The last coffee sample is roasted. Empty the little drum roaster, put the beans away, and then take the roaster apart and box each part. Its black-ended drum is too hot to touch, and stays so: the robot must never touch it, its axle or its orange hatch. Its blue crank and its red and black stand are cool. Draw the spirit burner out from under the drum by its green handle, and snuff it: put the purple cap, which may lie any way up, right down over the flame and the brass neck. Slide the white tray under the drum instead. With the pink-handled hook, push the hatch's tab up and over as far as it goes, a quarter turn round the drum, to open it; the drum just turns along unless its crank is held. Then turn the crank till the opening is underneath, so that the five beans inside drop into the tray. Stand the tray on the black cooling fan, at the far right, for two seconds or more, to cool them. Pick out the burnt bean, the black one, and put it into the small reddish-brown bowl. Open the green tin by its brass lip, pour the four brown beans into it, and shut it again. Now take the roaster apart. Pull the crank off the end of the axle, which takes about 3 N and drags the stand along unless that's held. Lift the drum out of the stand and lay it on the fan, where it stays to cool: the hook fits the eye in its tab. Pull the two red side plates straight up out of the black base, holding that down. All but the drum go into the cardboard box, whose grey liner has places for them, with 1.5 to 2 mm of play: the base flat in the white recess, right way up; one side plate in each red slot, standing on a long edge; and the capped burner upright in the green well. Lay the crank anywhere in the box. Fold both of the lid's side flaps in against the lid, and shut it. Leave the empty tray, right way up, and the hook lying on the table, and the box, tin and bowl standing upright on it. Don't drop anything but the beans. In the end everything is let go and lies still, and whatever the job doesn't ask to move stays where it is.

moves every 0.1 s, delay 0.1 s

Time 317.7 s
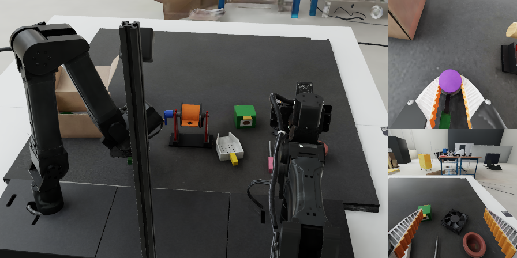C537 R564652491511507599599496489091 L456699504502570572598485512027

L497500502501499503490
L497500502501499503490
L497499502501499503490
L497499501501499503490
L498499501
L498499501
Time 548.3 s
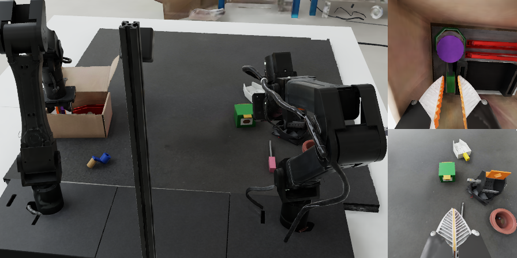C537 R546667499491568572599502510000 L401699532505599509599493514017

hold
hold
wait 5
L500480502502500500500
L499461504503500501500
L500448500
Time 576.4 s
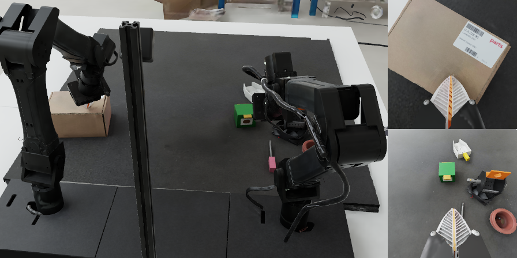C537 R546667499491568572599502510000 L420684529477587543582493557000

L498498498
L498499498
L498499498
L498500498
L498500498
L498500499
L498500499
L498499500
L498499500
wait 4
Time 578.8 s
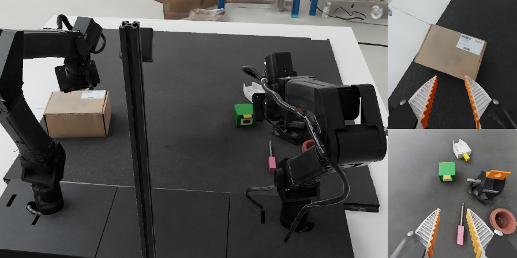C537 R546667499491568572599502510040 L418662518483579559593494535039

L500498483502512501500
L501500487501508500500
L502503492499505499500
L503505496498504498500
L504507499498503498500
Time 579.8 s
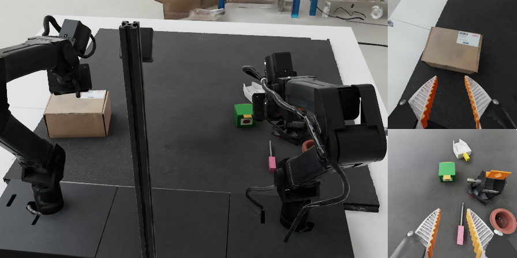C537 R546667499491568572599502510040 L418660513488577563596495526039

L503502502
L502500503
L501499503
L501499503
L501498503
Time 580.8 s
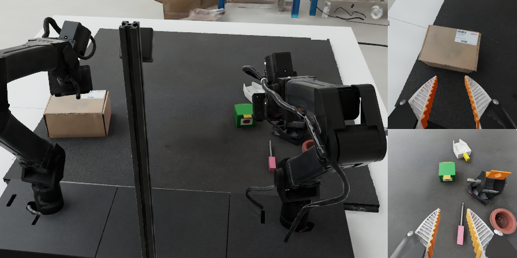C537 R546667499491568572599502510040 L419661513489577563597494525039

hold
hold
hold
hold
hold
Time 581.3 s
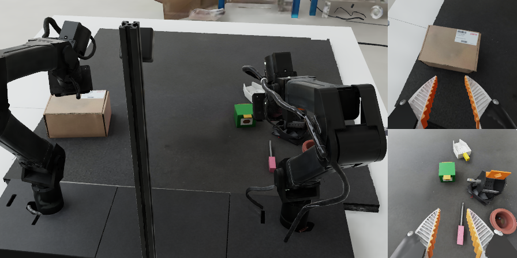C537 R546667499491568572599502510040 L419661513489577563597494525039

hold
hold
hold
hold
hold
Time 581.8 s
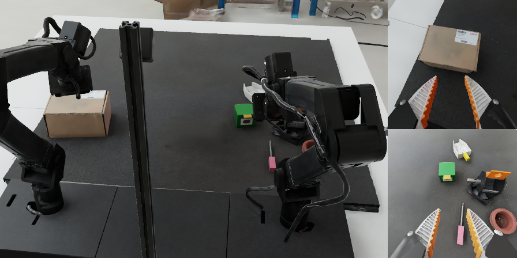C537 R546667499491568572599502510040 L419661513489577563597494525039

hold
hold
hold
hold
hold
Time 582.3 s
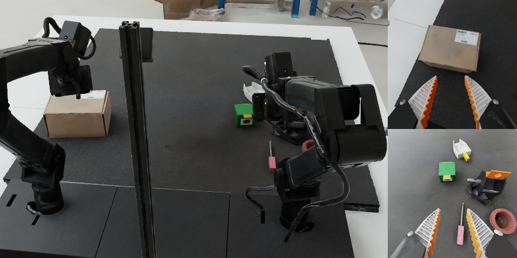C537 R546667499491568572599502510040 L419661513489577563597494525039

done
